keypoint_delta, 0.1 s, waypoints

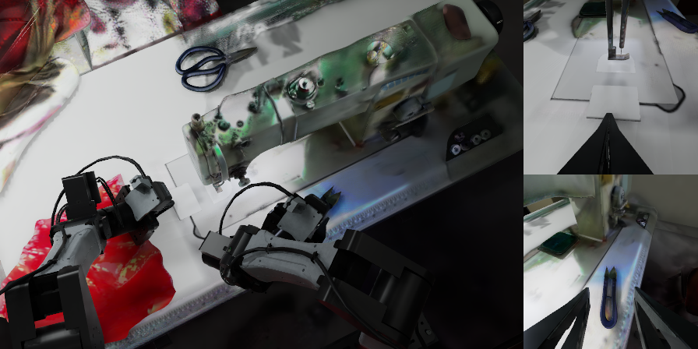R 90 957 286, 54 47 69, 79 -1 -61, 54. L -188 1041 331, 68 58 44, 53 2 -85, 0. Camera 1053, 0 93 35, 100 0 0

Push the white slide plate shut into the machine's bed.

R500500500504500497497501502 L517516502495514487495516487
